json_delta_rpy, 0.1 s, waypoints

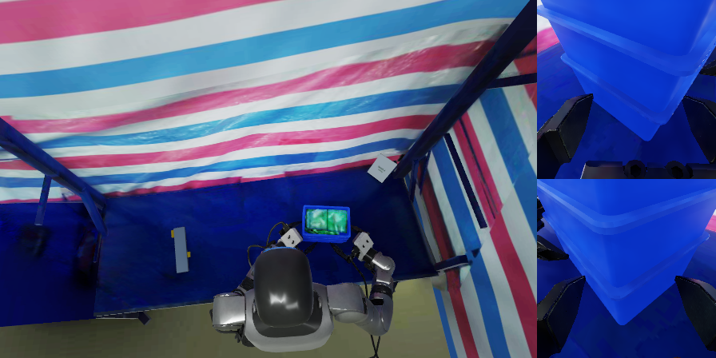R 209 -212 46, 69 67 -28, 69 -72 -1, 80. L 226 -103 42, 47 -83 -31, -87 -49 1, 81. Camera -11 32 1153, 37 -2 -93, -8 -100 -1

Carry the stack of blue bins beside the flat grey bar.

{"right": {"position": {"x": 5.1, "y": 21.9, "z": 26.9}, "rotation": {"roll": 1.2, "pitch": -5.3, "yaw": 5.3}, "grip": 0.92}, "left": {"position": {"x": -8.9, "y": -18.8, "z": 37.9}, "rotation": {"roll": -4.5, "pitch": -3.8, "yaw": -3.9}, "grip": 0.91}}
